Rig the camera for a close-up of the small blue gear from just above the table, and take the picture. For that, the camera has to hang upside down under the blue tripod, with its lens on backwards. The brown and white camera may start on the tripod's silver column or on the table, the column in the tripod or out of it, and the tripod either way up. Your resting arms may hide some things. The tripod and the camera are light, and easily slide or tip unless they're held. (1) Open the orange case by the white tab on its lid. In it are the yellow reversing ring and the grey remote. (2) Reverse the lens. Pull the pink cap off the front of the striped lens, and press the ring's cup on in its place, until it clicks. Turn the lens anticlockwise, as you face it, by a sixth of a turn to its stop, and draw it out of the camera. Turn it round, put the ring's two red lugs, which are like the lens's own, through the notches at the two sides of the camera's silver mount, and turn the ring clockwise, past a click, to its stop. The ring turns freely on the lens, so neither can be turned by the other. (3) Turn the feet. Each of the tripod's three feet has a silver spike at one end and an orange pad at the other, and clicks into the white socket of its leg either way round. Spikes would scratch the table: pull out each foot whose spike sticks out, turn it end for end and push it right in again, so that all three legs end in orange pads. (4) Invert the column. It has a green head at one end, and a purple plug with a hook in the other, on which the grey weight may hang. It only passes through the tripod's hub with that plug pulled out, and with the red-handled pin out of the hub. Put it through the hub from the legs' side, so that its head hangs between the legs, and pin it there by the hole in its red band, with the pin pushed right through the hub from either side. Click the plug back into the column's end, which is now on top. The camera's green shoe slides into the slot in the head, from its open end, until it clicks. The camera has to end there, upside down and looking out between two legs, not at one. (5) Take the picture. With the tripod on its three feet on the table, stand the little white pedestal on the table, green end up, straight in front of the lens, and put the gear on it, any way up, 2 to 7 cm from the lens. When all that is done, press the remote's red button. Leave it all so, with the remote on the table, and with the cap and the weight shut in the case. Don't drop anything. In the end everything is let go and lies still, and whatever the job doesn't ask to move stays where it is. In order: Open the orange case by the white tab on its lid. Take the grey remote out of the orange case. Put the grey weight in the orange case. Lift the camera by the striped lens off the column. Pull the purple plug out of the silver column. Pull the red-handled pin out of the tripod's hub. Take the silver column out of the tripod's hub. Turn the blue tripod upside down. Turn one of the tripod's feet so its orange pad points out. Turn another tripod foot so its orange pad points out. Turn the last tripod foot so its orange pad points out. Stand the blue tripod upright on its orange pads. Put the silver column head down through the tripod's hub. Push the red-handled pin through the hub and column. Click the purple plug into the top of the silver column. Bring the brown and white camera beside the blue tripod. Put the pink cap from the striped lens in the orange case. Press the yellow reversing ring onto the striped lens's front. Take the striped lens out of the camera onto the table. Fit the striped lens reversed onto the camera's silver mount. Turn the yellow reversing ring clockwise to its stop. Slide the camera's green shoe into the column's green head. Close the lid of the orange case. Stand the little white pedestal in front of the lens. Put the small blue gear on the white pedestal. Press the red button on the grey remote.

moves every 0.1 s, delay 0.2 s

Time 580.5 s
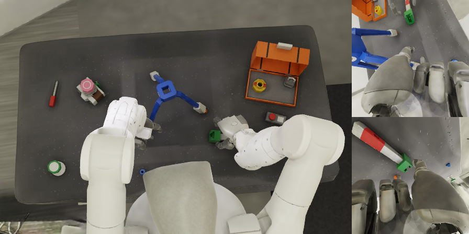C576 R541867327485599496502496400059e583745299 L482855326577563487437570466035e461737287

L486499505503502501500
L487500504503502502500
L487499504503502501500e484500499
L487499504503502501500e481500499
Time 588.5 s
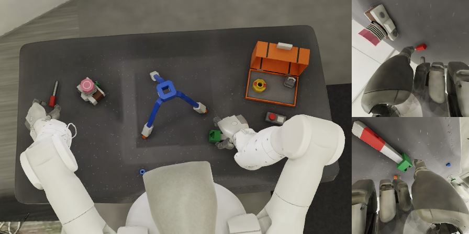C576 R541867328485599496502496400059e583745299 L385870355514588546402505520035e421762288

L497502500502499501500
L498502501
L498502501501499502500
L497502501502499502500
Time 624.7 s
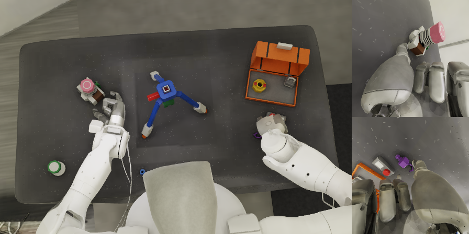C576 R584871329526597498495499400055e632781259 L432874361430532564567498574076e413831243

R502507499
R502506500
R502506500
R501505499500501500500
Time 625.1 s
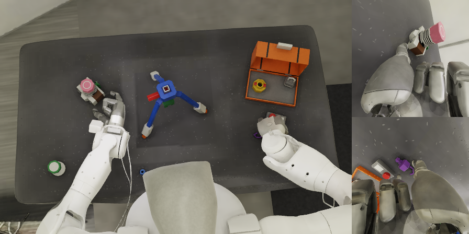C576 R585874329526596497494499400055e632781259 L432874361430532564567498574076e413831243

R501505499
R501504499
R500502500
R501503500
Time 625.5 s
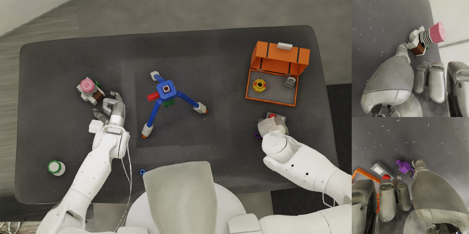C576 R586876328526597497494498400055e632782260 L432874361430532564567498574076e413831243

R501504499
R501504500
R501503500
R501503500
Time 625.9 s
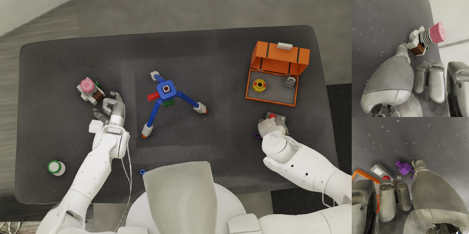C576 R586877328526597497494498400055e632783260 L432874361430532564567498574076e413831243

R501504500
R500504500
R500504499
R501504499
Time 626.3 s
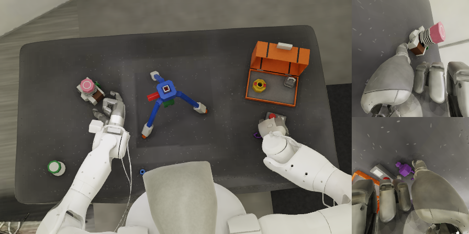C576 R587878328526597497493499400055e632783260 L432874361430532564567498574076e413831243

R501503500
R500501500500501500463
R500500500500501500463
R500501499500500500484
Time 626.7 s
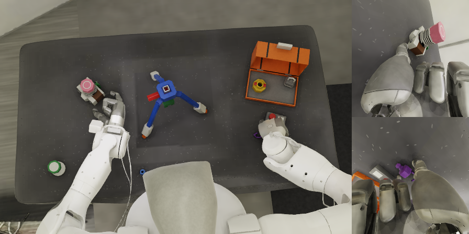C576 R587879328526597497493499400035e631783260 L432874361430532564567498574076e413831243

R500501499500500500488
R500500500500500500488
R500500499499500500488
hold
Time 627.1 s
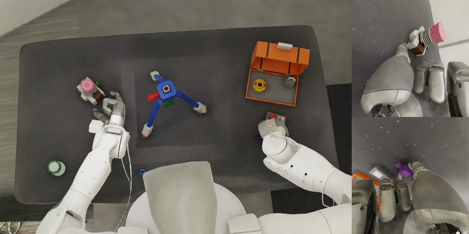C576 R587879328526597497493499400034e632784260 L432874361430532564567498574076e413831243

hold
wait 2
R500494500
R500488500
R500486501
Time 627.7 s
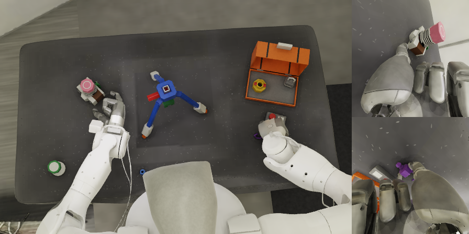C576 R587878328526597496493498400034e632783259 L432874361430532564567498574076e413831243

R500486501
R500486501
R500491500
R500497500
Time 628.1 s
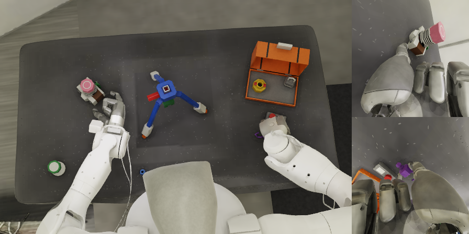C576 R587872328526597496493498400034e632782257 L432874361430532564567498574076e413831243

hold
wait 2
R493500503501500503490e499501502
R473498508501499511490e498504508
R446493515501498521490e495507515
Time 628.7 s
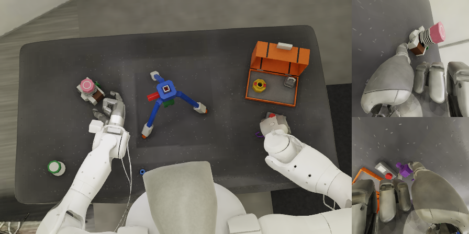C576 R586872329524597497493499400034e632782258 L432874361430532564567498574076e413831243

R422483521501497531490e492511522
R405470524502496539490e489514525
R398454526503496544490e486517527
R399438526504498547490e484520527
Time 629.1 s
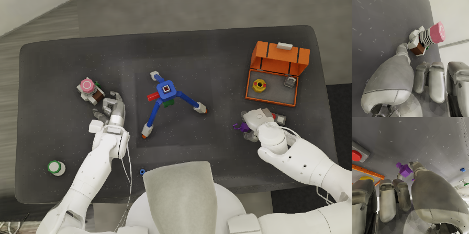C576 R555864337480598499497498400034e629786265 L432874361430532564567498574076e413831243

R409425525505500547490e482522525
R426420524505502545490e481522523
R445422523504504541490e481520519
R464432520503504535490e483518515
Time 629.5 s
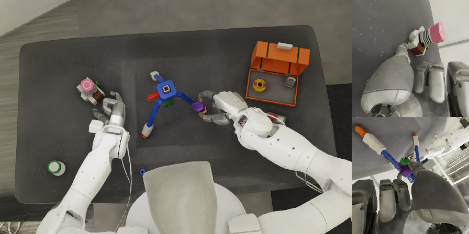C576 R516833348422562505497504400034e623794275 L432874361430532564567498574076e413831243

R479449516502504526490e487514510
R491471510501503515490e492509506
R497490503501501505490e497503502
hold
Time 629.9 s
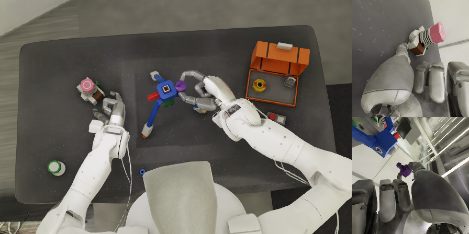C576 R506811355404527511489504401034e617800280 L432874361430532564567498574076e413831243

hold
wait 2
R495501501
R491502501
R490503501
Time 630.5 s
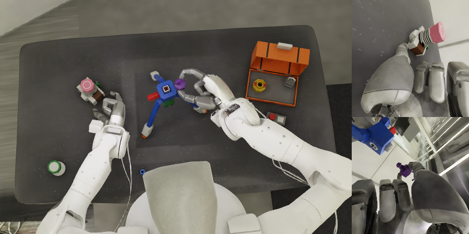C576 R505811356404527512489505401034e616801281 L432874361430532564567498574076e413831243

R491503502
R492502501
R492501501
R494501501
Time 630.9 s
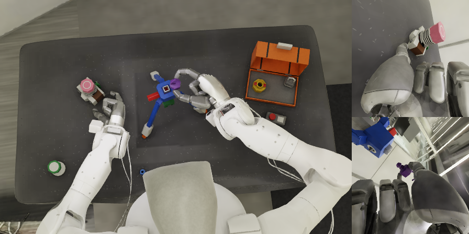C576 R501812356404527512489505401034e614802283 L432874361430532564567498574076e413831243

R495502501
R495502501
R495501501
R496501501
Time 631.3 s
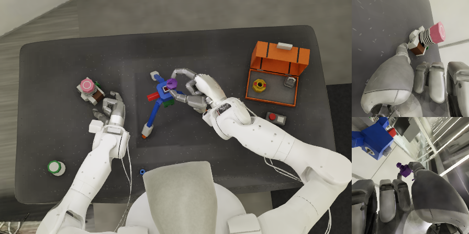C576 R499812356404527512489505401034e612803285 L432874361430532564567498574076e413831243

R496501500
R496501500
R497501501
R497501501
